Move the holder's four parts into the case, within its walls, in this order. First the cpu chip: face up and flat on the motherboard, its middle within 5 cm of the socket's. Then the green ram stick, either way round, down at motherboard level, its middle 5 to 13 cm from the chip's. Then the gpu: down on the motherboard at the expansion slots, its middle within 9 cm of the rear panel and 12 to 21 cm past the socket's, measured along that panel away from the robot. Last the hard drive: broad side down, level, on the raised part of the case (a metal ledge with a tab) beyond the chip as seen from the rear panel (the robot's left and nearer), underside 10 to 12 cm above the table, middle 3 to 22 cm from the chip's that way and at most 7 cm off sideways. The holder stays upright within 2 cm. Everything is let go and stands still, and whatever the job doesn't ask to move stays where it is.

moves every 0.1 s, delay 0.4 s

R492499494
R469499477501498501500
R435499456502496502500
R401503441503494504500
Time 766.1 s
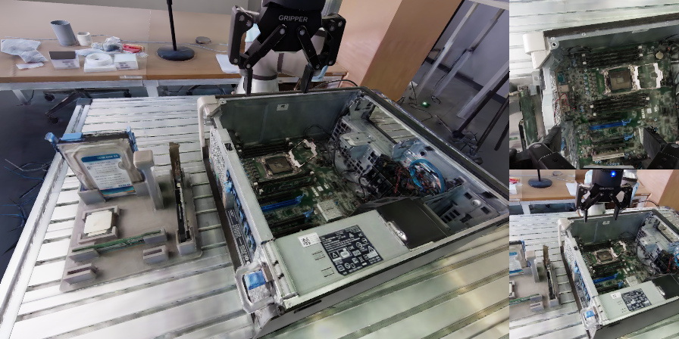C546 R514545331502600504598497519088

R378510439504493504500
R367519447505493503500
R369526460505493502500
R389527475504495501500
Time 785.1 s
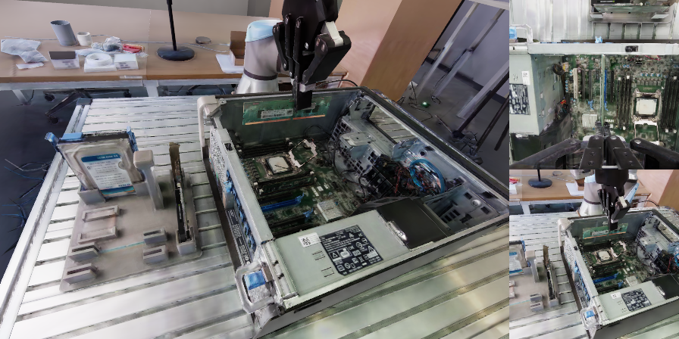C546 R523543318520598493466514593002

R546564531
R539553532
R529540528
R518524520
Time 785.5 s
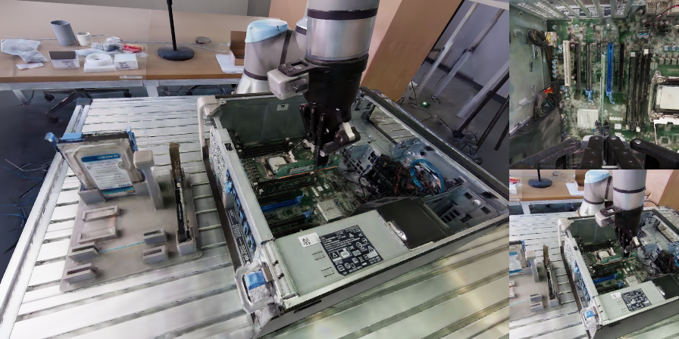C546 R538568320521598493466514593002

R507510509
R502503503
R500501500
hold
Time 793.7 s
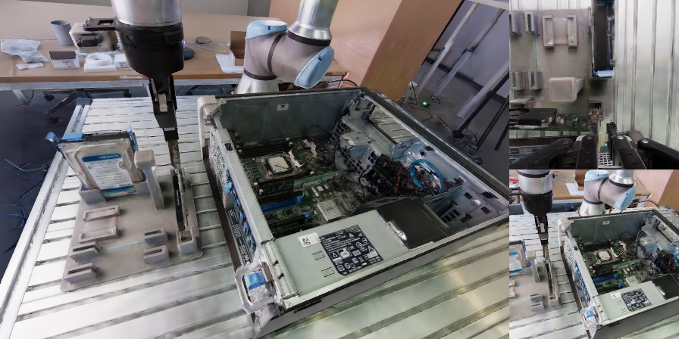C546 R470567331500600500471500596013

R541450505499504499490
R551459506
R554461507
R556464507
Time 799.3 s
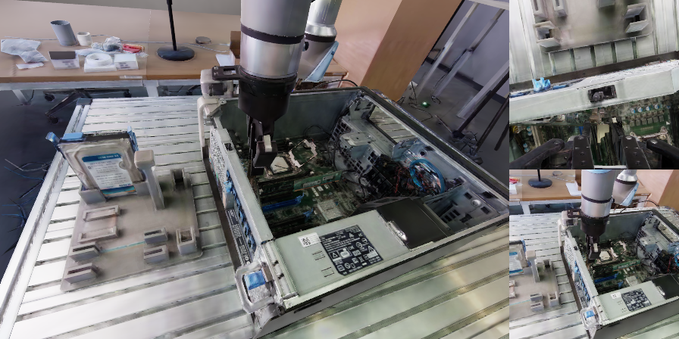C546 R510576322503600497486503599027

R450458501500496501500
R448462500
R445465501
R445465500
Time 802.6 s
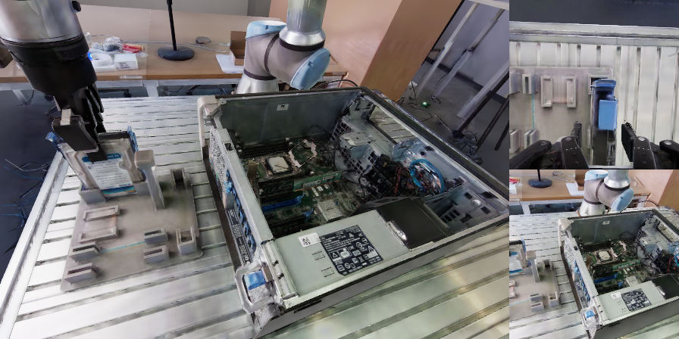C546 R441574323500600500468500595047

R500500500500500500475
R500500500500500500475
R500500500500500500475
hold
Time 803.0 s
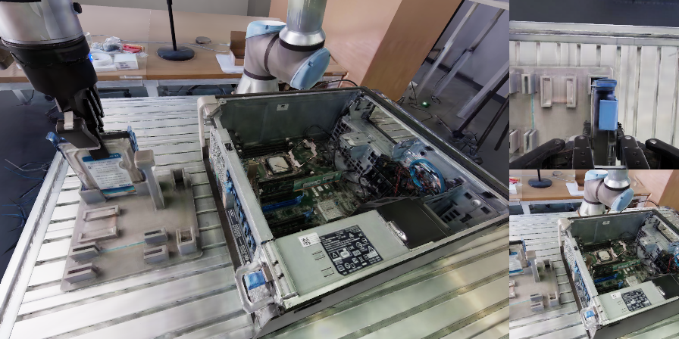C546 R441574323500600500468500595026

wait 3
R500493500
R500485500
R500471500
R499461499
R499449499
R499441499
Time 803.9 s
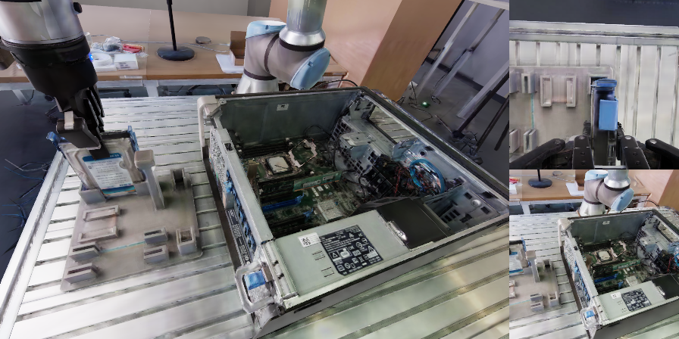C546 R441574323500600500468500595026

R512441501505505498490
R525446503510511495490
R541455505514516493490
R546461506514517493490
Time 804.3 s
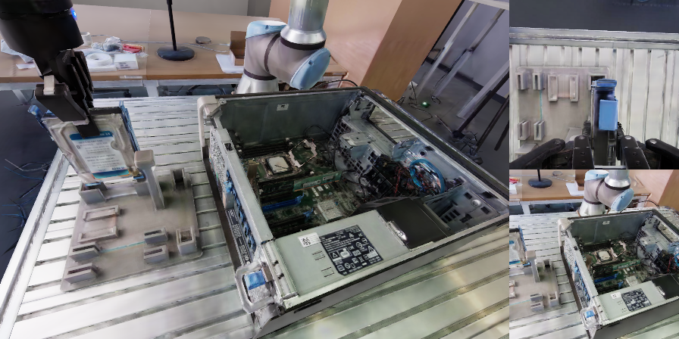C546 R442559323500600500468500595026

R551466507515516493490
R551466507515516494490
R551467507515516494490
R552467506514516494490
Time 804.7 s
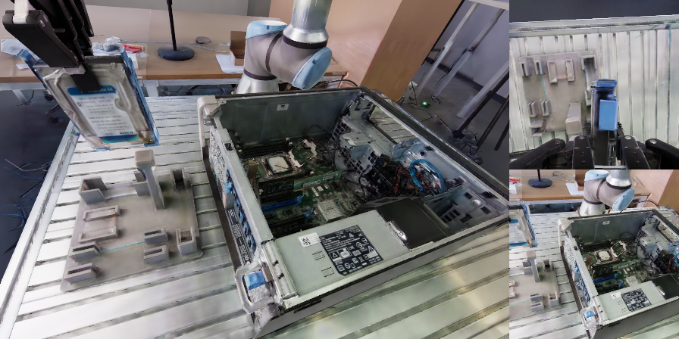C546 R451541324507599512481490598026

R552467506514516493490
R552466506514516493490
R532478504509511495490
R514490501504505498490
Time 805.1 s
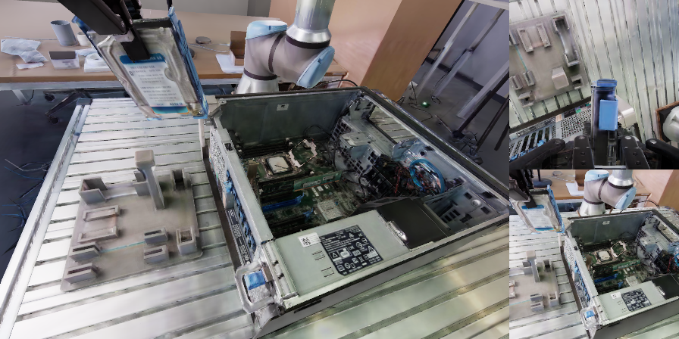C546 R468531327518595526497474597026

hold
hold
hold
hold
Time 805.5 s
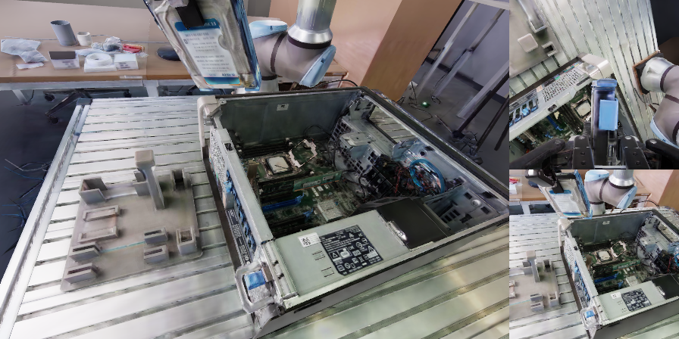C546 R486519329532587537512458590026

R505505500501502499490
R521518501504507496490
R545536504508514491490
R568552509513522487490
R584559516519527485490
R595560523524531484490
R599556528529531484490
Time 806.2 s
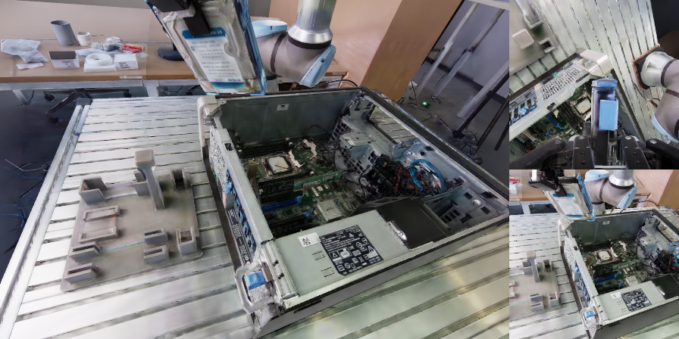C546 R488521329534586537514456589026

R598549532531531485490
R590540534532528487490
R576531532529524489490
R559521527524518492490
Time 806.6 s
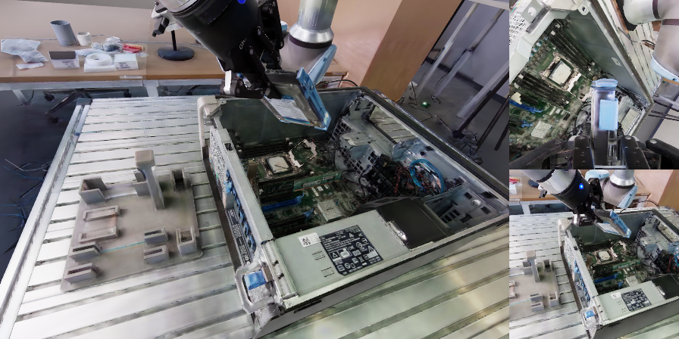C546 R520544335564566539531431566026

R537512517516511495490
R516505508508505498490
R504501502
hold
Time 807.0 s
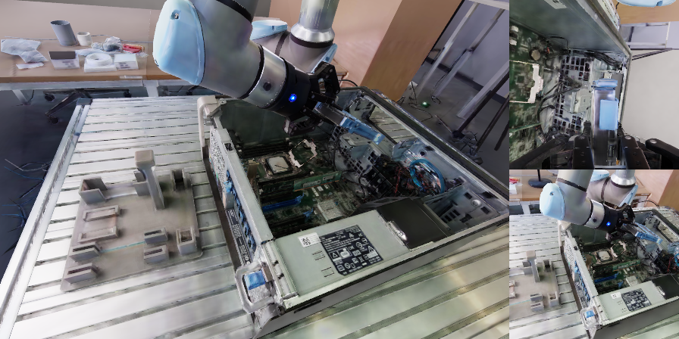C546 R550558346585540534534409523026

hold
hold
hold
R504502501
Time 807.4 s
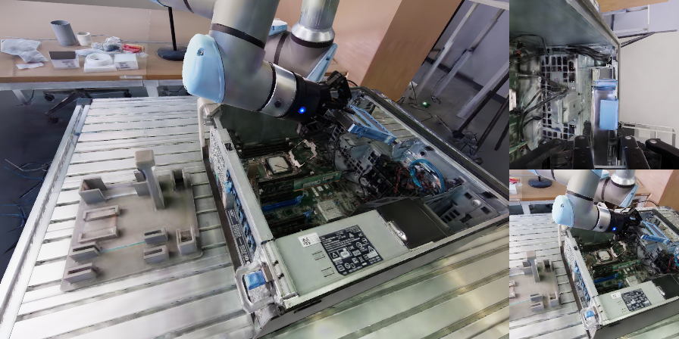C546 R557560349588534532532406511026

R507505502
R510507503
R510507504
R510506504
R511505504
R511504504
R512504504
R511504504
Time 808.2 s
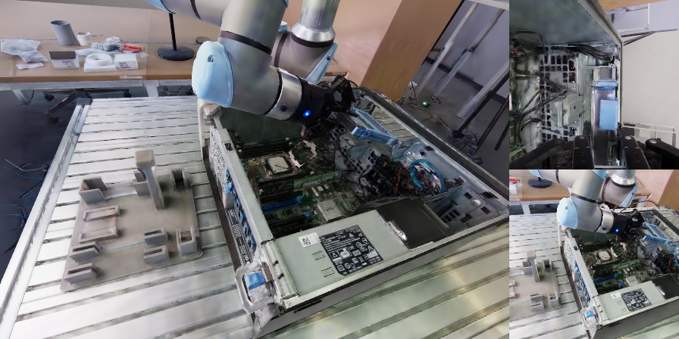C546 R560562350588534532532406511026

R512504504
R509503504
R508502503
R504501502
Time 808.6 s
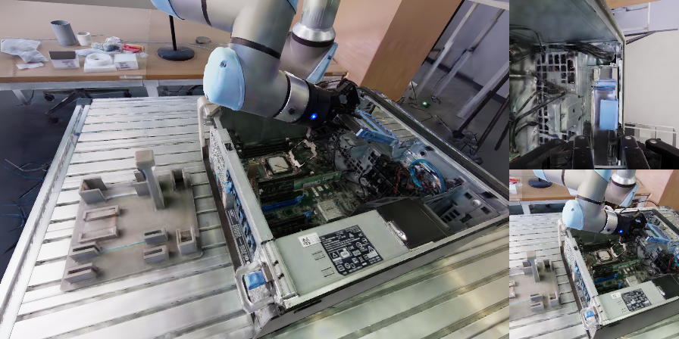C546 R564564352588534532532406511026

R504501501
R501501500499500500514
R501502500500500500511
R500505500500500500526
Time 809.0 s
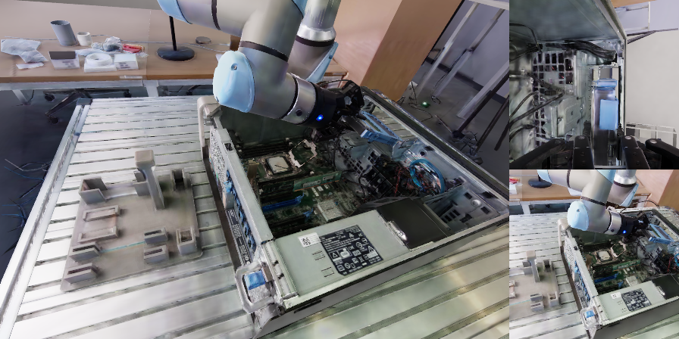C546 R567565353588534532532406511026

R500507500500500500520
R500509500500500500529
R500510500500500500518
R500511500500500500529
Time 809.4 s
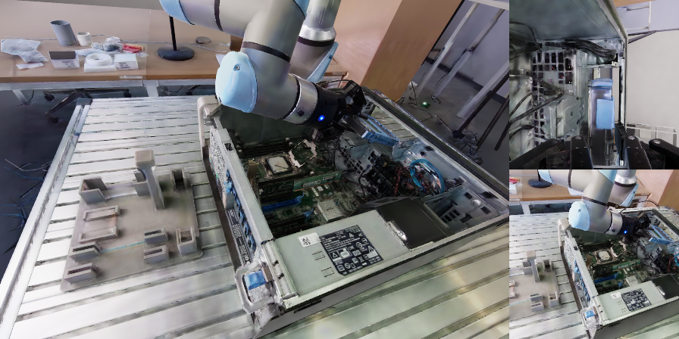C546 R568565353588534532532406511035

R500512500500500500517
R500511500500500500521
R500512500500500500510
R498510500500500500507
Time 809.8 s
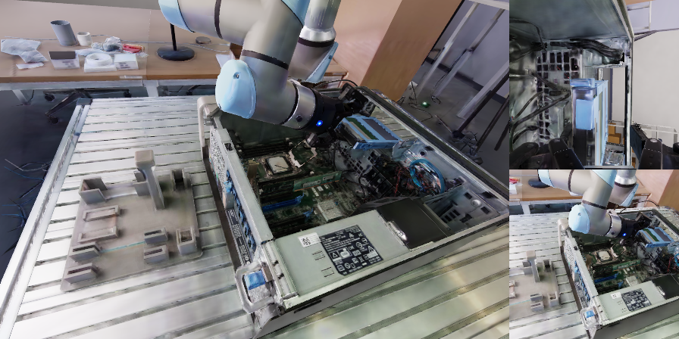C546 R568568353588534532532406511065

R496510499
R491506497
R488503496
R485498494
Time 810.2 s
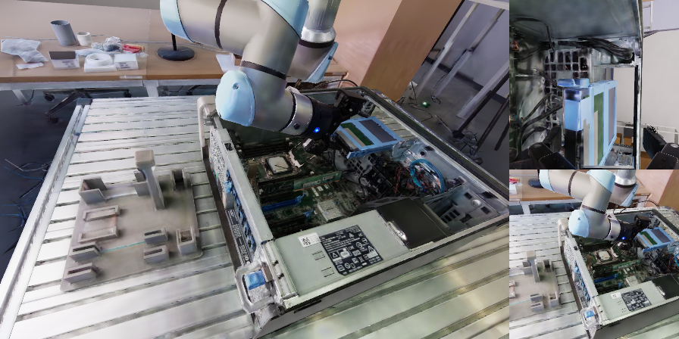C546 R568572353588534532532406511088

R485495495
R485494495
R490496497
R487486495
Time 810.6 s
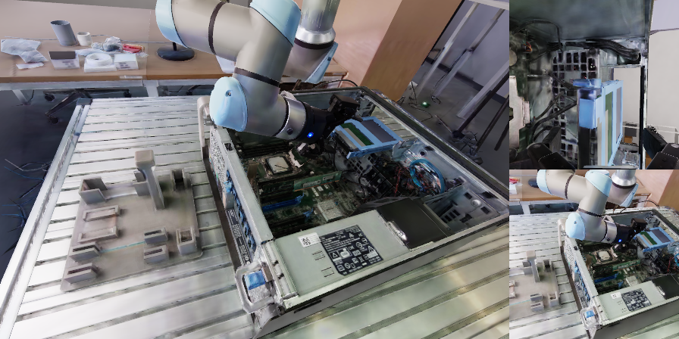C546 R565574352589534532532406511088

R483476493
R479456492
R482446493
R488437496
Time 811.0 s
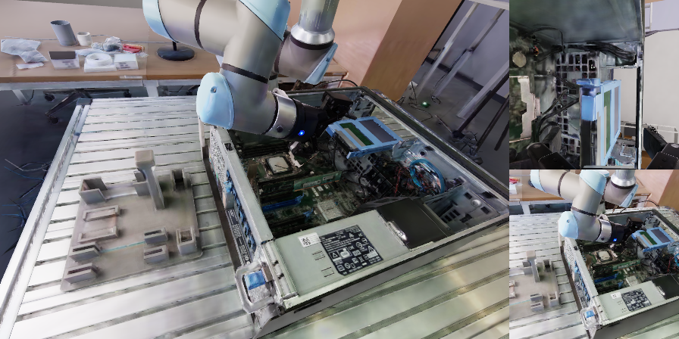C546 R561572351589534532532406511088

R491438497
R496460499
R497483499
hold
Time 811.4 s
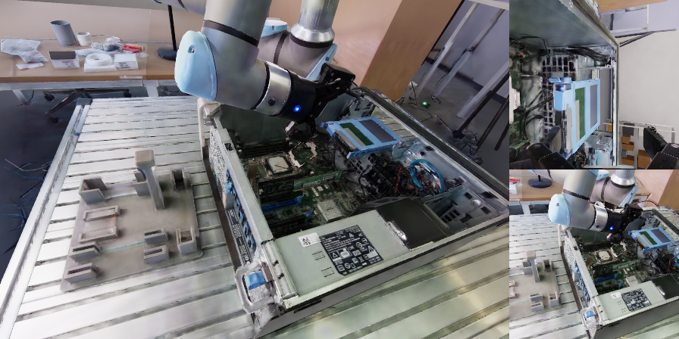C546 R555559349589534532532406511088

hold
hold
hold
hold
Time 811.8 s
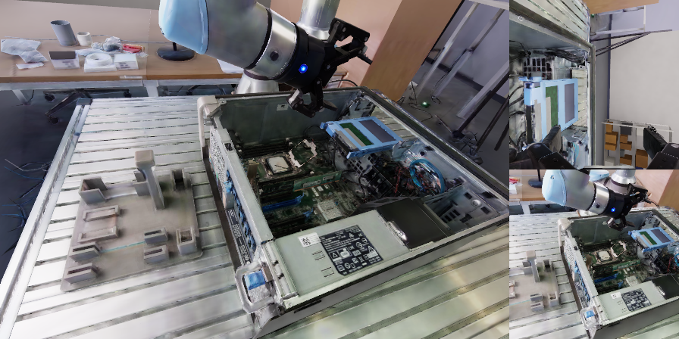C546 R553544348589534532532406511088

hold
hold
hold
hold
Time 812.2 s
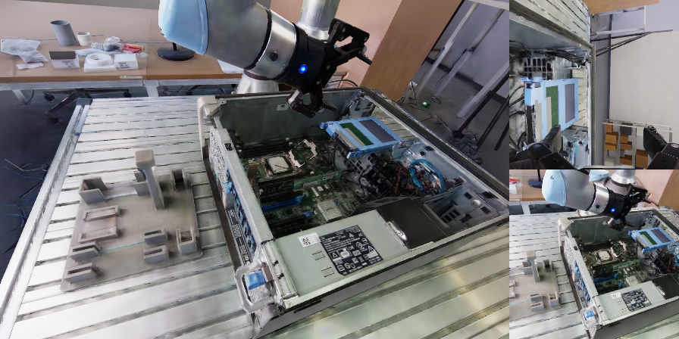C546 R553544348588534532532406511088

hold
hold
hold
hold
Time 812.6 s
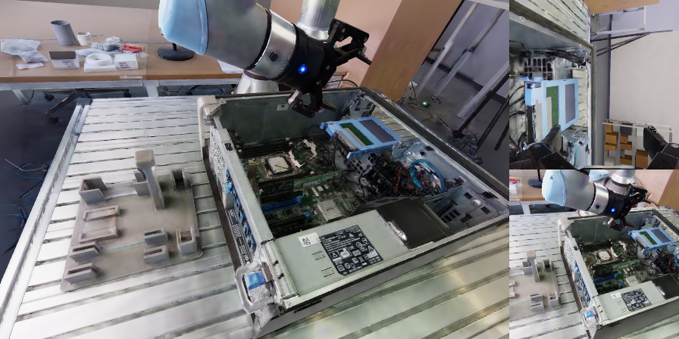C546 R553544348588534532532406511088

done
